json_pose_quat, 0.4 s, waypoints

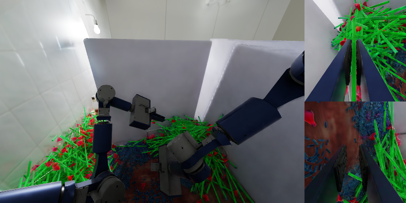R 394 -10 87, 49 31 -82, 86 2 52, 17. L 551 -37 244, 24 -81 -54, -93 -3 -36, 5. Base. Camera 111 0 596, 87 3 -49, 2 -100 -1
{"right": {"position": [0.394, -0.010, 0.087], "rotation": [0.082, 0.637, 0.710, 0.290], "gripper": 0.017}, "left": {"position": [0.551, -0.037, 0.244], "rotation": [0.194, 0.569, -0.667, 0.439], "gripper": 0.005}, "base": [0.000, 0.000, 0.000]}

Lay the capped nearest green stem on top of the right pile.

{"right": {"rotation": [0.083, 0.637, 0.709, 0.289]}, "left": {"position": [0.564, -0.181, 0.247], "rotation": [0.147, 0.553, -0.703, 0.423], "gripper": 0.000}}
